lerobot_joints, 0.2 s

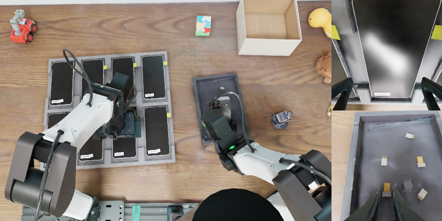R joints 34 87 22 14 21 23, 294 -131 24, 69 2 -72, 4 -100 1, 19. L joints -19 96 55 -55 1 -21, 234 171 40, -10 2 -99, 6 -100 -2, 92. Camera 18 15 885, 33 1 -94, 0 -100 -2
{"right_j1.pos": 33.7, "right_j2.pos": 87.2, "right_j3.pos": 22.2, "right_j4.pos": 14.5, "right_j5.pos": 21.1, "right_j6.pos": 23.4, "right_grip.pos": 21, "left_j1.pos": -19.0, "left_j2.pos": 96.2, "left_j3.pos": 54.9, "left_j4.pos": -54.8, "left_j5.pos": 1.2, "left_j6.pos": -21.0, "left_grip.pos": 99}

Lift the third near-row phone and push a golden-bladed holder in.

{"right_j1.pos": 33.7, "right_j2.pos": 87.2, "right_j3.pos": 22.2, "right_j4.pos": 14.5, "right_j5.pos": 21.1, "right_j6.pos": 23.4, "right_grip.pos": 22, "left_j1.pos": -19.8, "left_j2.pos": 96.6, "left_j3.pos": 54.7, "left_j4.pos": -54.8, "left_j5.pos": 2.4, "left_j6.pos": -21.8, "left_grip.pos": 100}
